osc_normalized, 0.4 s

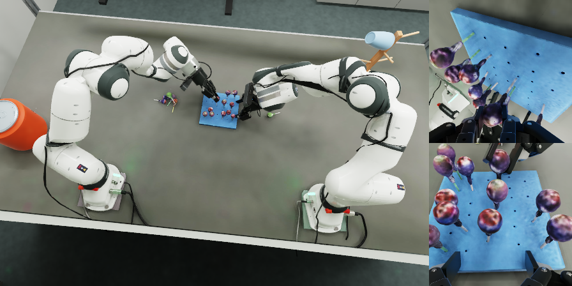R 430 -83 21, 5 67 -74, 100 -7 1, 84. L 447 24 88, -48 -68 -55, 82 -12 -56, 27. Camera -200 -5 1206, 34 2 -94, 9 -100 2

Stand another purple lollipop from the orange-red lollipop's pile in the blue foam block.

[0.000, 0.000, 0.000, 0.000, 0.000, 0.000, -0.90, 0.000, 0.001, -0.027, 0.000, 0.000, 0.000, 0.99]
